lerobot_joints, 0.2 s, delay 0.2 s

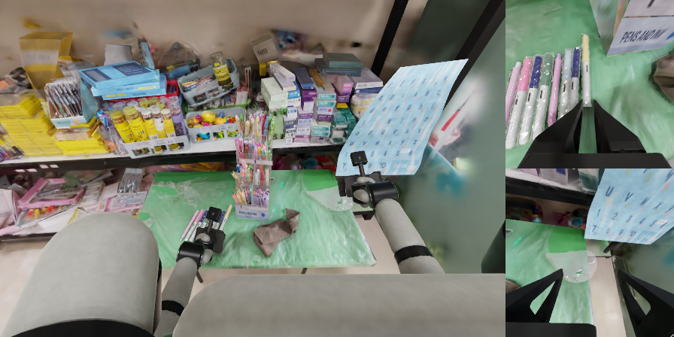R joints 6 15 1 -98 1 40 1, 590 -290 169, 74 -15 -65, 0 -98 22, 89. L joints 19 17 -3 -91 -4 25 -17, 468 205 17, 62 -21 -76, -30 -95 1, 17. Torso joints 560. Base. Camera 62 61 781, 70 2 -71, 0 -100 -2
{"right_j1.pos": 5.9, "right_j2.pos": 15.2, "right_j3.pos": 0.7, "right_j4.pos": -98.5, "right_j5.pos": 0.6, "right_j6.pos": 40.3, "right_j7.pos": 0.8, "right_grip.pos": 99, "left_j1.pos": 19.2, "left_j2.pos": 16.9, "left_j3.pos": -2.5, "left_j4.pos": -90.5, "left_j5.pos": -3.5, "left_j6.pos": 24.7, "left_j7.pos": -17.4, "left_grip.pos": 19, "t1.pos": 560.0, "forward.pos": 0.0, "left.pos": 0.0, "turn_left.pos": 0.0}

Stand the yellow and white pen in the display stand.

{"right_j1.pos": 5.9, "right_j2.pos": 15.2, "right_j3.pos": 0.7, "right_j4.pos": -98.5, "right_j5.pos": 0.6, "right_j6.pos": 40.3, "right_j7.pos": 0.8, "right_grip.pos": 99, "left_j1.pos": 17.8, "left_j2.pos": 15.6, "left_j3.pos": -2.7, "left_j4.pos": -88.4, "left_j5.pos": -4.1, "left_j6.pos": 24.6, "left_j7.pos": -16.9, "left_grip.pos": 19, "t1.pos": 560.0, "forward.pos": -0.1, "left.pos": 0.2, "turn_left.pos": 0.0}
